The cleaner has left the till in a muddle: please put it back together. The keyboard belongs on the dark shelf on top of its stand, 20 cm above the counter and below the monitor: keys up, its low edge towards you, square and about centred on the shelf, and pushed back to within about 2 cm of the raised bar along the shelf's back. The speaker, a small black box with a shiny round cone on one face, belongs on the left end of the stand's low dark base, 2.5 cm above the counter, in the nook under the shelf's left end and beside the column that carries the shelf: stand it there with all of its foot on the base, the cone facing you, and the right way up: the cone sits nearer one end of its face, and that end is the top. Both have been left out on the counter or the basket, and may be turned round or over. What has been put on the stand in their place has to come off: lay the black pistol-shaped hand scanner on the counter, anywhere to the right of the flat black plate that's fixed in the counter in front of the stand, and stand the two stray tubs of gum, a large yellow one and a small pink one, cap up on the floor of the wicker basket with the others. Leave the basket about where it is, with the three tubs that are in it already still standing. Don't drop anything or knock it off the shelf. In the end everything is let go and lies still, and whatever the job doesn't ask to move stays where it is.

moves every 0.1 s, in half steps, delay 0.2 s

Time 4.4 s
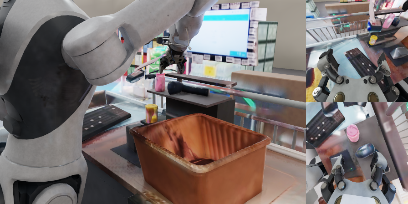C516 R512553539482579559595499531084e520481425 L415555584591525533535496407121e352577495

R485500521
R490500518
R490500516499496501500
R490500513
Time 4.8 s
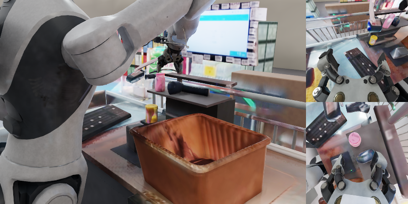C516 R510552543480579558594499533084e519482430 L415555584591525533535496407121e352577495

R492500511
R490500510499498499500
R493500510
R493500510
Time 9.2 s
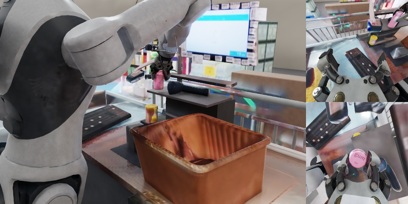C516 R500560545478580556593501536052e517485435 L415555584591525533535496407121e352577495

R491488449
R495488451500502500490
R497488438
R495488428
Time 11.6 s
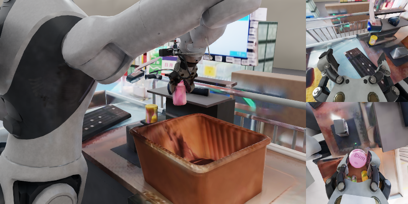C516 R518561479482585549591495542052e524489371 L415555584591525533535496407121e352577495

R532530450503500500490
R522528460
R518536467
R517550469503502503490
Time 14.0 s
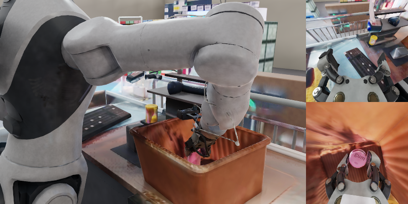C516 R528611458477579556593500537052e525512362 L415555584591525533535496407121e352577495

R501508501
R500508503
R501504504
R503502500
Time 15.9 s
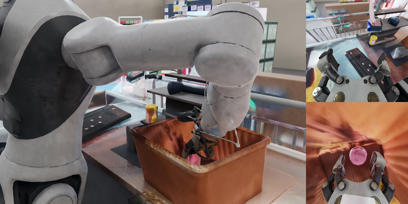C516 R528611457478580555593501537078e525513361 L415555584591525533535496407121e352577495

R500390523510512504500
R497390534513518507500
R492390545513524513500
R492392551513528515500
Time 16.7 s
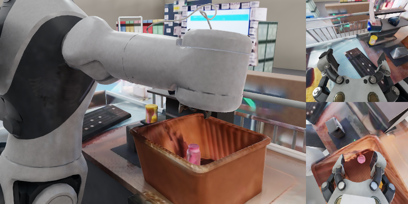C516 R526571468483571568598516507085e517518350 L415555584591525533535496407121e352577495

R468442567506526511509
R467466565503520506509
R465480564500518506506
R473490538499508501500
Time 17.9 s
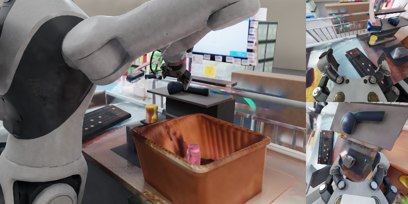C516 R517556505516569571586525456094e529489389 L415555584591525533535496407121e352577495

R484500574494520494500
R484502568494518494500e476476608
R484502562496518496500e467472596
R491498555496516493500
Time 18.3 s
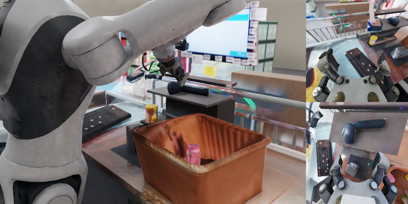C516 R516557519529572563578521440094e528486409 L415555584591525533535496407121e352577495

R489498545496512496500
R490500530499506499500e469476543
R490498524499506499500e466466534
R499494521499508496500
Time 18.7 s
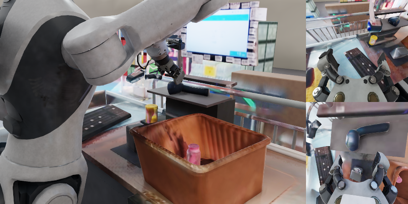C516 R516557526536573558572518433094e523484422 L415555584591525533535496407121e352577495

R497494523500506497500
R494498517e468472524
R494500514499502499500e461464523
R500494511499504493500
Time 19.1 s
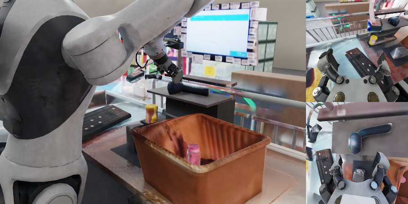C516 R515557530539573556569517429094e518480428 L415555584591525533535496407121e352577495

R499494513
R496498513499502499500e465474519
R496500510500504500500e458468520
R499494507
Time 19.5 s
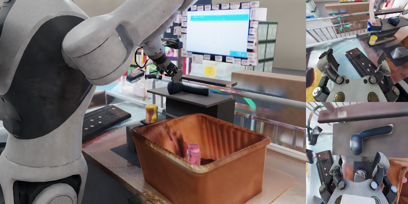C516 R515558533541574554567516427094e513476432 L415555584591525533535496407121e352577495

R500494503
R499496501
hold
hold
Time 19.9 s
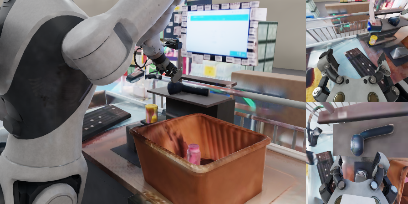C516 R515557534543573553566515426094e508473434 L415555584591525533535496407121e352577495

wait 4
R501512507
R506524514
R516540521e480508531
R520546525e478510537
R519536518
R514530517
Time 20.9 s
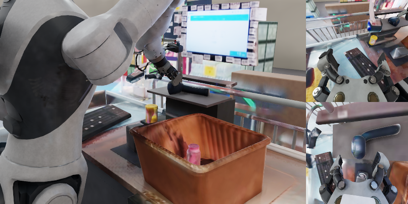C516 R517563538543573554566516427094e507475438 L415555584591525533535496407121e352577495

R513526515
R513524513
R510520510e487506516
R507516507e486502514
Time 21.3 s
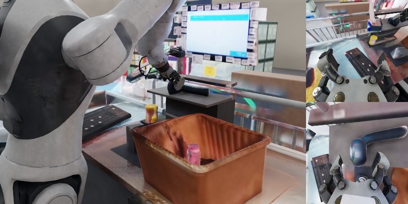C516 R520568541543572554566515427094e505477442 L415555584591525533535496407121e352577495

R506508503
R506506506
R506510506
R506512506
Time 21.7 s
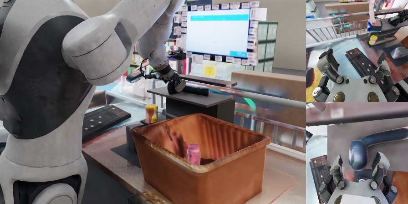C516 R521569543543572554566515427094e504478444 L415555584591525533535496407121e352577495

R504512504
R504510504
R504508501497500500460
R503504500497500500460
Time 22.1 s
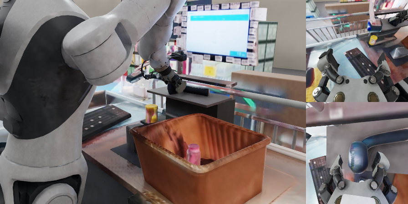C516 R522571544543573554566515427094e504479445 L415555584591525533535496407121e352577495

R503502500500500500460
R503502500500500500460
R501502499500500500460
R501502499500500500460
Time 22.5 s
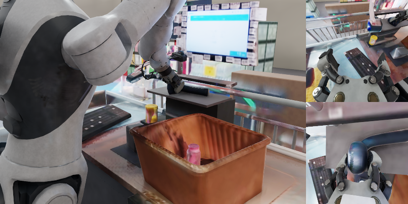C516 R522571544543573553566515427058e504480446 L415555584591525533535496407121e352577495

R501502499500500500460
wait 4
R497488494
R491476489
R503468466503498500490
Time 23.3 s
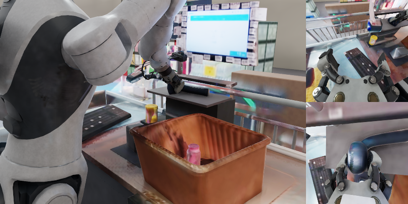C516 R522571543543573553566515427058e505479444 L415555584591525533535496407121e352577495

R518466448506496500490
R522474452
R525480452506500500490
R528482443507496501490
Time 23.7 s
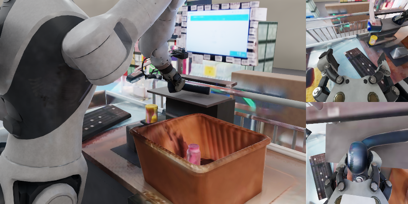C516 R523567535541573555567516428058e507474436 L415555584591525533535496407121e352577495

R535484430
R526486453503500500490
R524486456506498500490
R526484445507496501490
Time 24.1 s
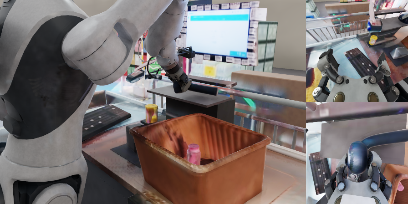C516 R528565524539572558569519430058e512470425 L415555584591525533535496407121e352577495

R533484432506498503490
R525486455
R525486455506500500490
R526484445506496500490e518502425
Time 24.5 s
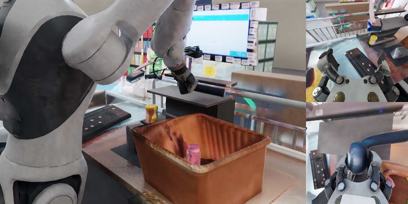C516 R532564514537570561570522432058e514468414 L415555584591525533535496407121e352577495

R533486432506498503490e516504409
R525486455506500503490
R525486455506500500490
R526484445506496500490
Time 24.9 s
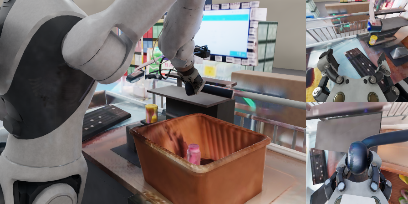C516 R537562502535569564572525435058e517468399 L415555584591525533535496407121e352577495

R532486433506498503490
R526488456
R525488455506500500490
R525488443506496500490
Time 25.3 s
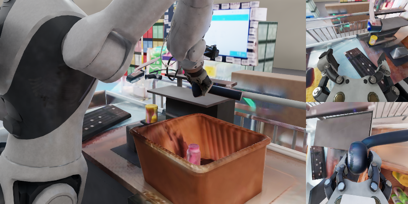C516 R541561492532567566573527437058e516469387 L415555584591525533535496407121e352577495

R532490433e487522414
R524490456e491520441
R522490457504498501490
R525492443503494500490
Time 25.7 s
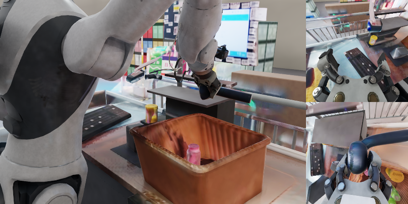C516 R545560481531566568574528439058e514471375 L415555584591525533535496407121e352577495

R535494430503498500490
R526492456
R526494456503500500490
R526496445501496499490
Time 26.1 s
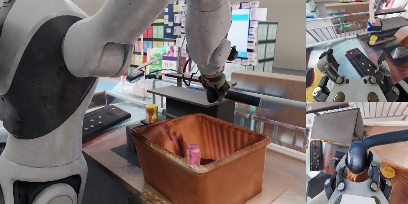C516 R550560469528566570576530442058e509473364 L415555584591525533535496407121e352577495

R535498430501498499490
R526496453e477504472
R528498452500500497490e480504475
R525502443500496497490
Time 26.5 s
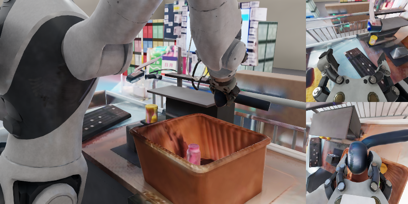C516 R554561458526566571577530444058e504473358 L415555584591525533535496407121e352577495

R532504430497496497490
R525500452
R528502452497500497490
R525506440499496499490
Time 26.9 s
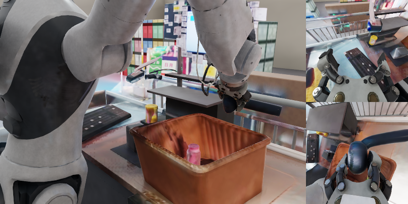C516 R558562448523566571580529447058e501473355 L415555584591525533535496407121e352577495

R532510428497496497490
R525506452
R524506453497498497490
R522508443496494499490
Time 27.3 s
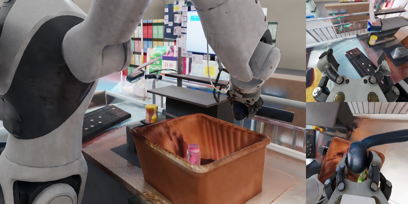C516 R562565437521568571582528449058e499473354 L415555584591525533535496407121e352577495

R530514429494496497490
R524508450
R524510453497498497490
R524512445496496496490
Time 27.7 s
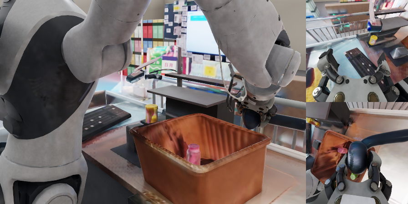C516 R565568425519570569584525452058e499474353 L415555584591525533535496407121e352577495

R529516430496496496490
R521508453e500518483
R522516457497498497490e504524482
R519526452497496497490
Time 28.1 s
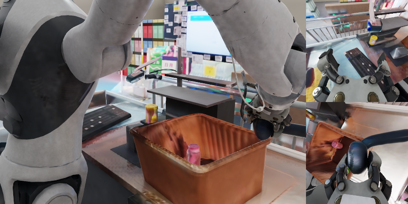C516 R569571414517572568586523454058e500476351 L415555584591525533535496407121e352577495

R522528446497498497490
R519538455497498497490
R517550460497496497490
R510546470
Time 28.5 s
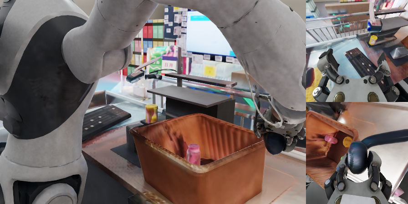C516 R572577404516573566588519457058e501481348 L415555584591525533535496407121e352577495

R507550482500500497490
R504562487
R501566490501500499490
R501566496
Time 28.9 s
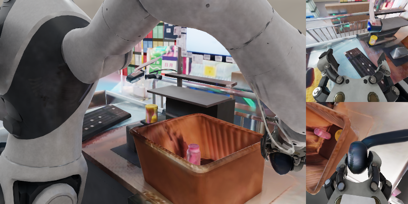C516 R573589400516574565589518458058e505489347 L415555584591525533535496407121e352577495

R500568500501500496490
R494572503
R494550503
R499546501
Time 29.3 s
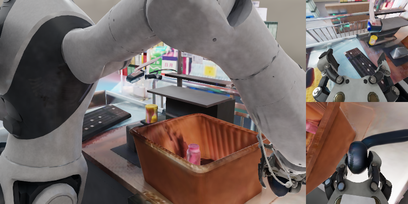C516 R572603399517573566590516459058e509497346 L415555584591525533535496407121e352577495

R503546500
R499550501500500497490
R499538501
R500530500
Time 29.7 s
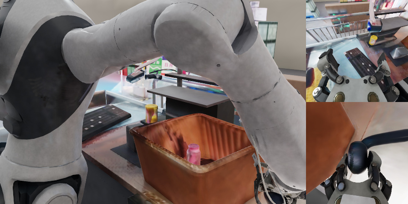C516 R571613399518573566590515459058e511504346 L415555584591525533535496407121e352577495

R503524500
R503520500
R503516500
R504512499
